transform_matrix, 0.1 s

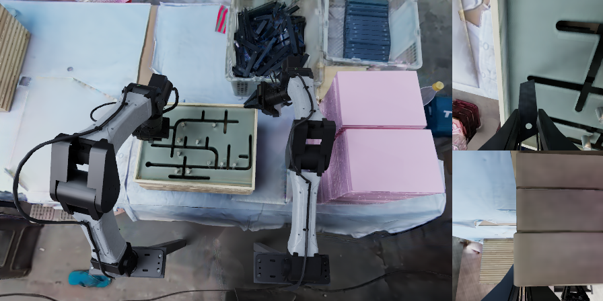R 521 -102 162, 0 77 -64, -100 -1 -1, 6. L 369 207 217, -6 27 -96, 5 -96 -27, 17. Camera 103 -48 1006, 28 2 -96, 4 -100 -1
right matrix: 0.016 -1.000 0.002 0.521 -0.644 -0.009 0.765 -0.102 -0.765 -0.014 -0.644 0.162; gripper: 0.006
left matrix: 0.997 0.054 -0.060 0.369 0.069 -0.960 0.270 0.207 -0.043 -0.273 -0.961 0.217; gripper: 0.017

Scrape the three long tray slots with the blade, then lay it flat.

right matrix: 0.014 -1.000 0.002 0.521 -0.644 -0.007 0.765 -0.102 -0.765 -0.012 -0.644 0.162; gripper: 0.000
left matrix: 0.995 0.048 -0.083 0.365 0.069 -0.960 0.271 0.208 -0.067 -0.275 -0.959 0.210; gripper: 0.000
